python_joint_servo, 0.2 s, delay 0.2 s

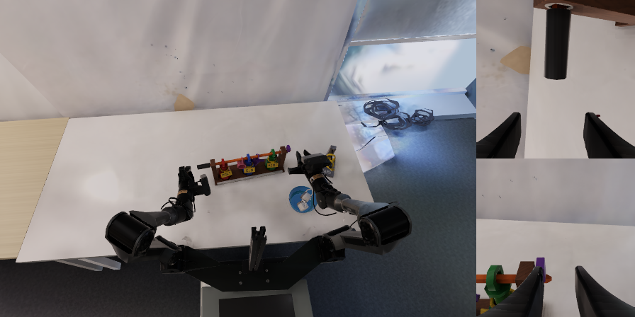R joints 17 75 -13 9 -44 -4, 325 -226 192, 96 17 -23, 17 -99 0, 26. L joints -35 79 -11 -44 -43 103, 298 230 137, 90 0 -43, -43 -8 -90, 50. Camera -183 39 1031, 52 -1 -86, -6 -100 -3
right.servo_j([0.304, 1.307, -0.224, 0.154, -0.774, -0.071])
right.gripper.move(0.026)
left.servo_j([-0.606, 1.376, -0.198, -0.766, -0.755, 1.804])
left.gripper.move(0.050)

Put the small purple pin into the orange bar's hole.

right.servo_j([0.274, 1.247, -0.216, 0.118, -0.706, -0.060])
